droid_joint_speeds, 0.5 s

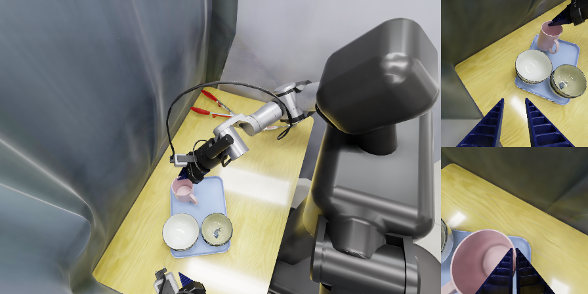R joints -49 -24 52 -91 -22 54 -58, 487 51 111, 60 44 -67, 59 -81 0, 6. L joints 11 39 44 -122 84 88 130, 320 361 247, 59 -45 -67, -60 -80 -1, 33. Camera 188 351 997, 20 -47 -86, -92 -38 0

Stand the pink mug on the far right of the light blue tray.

[0.03, 0.04, 0.03, 0.15, 0.03, -0.14, -0.03, 1.00, 0.00, 0.00, 0.00, 0.00, 0.00, 0.00, 0.00, 0.69]
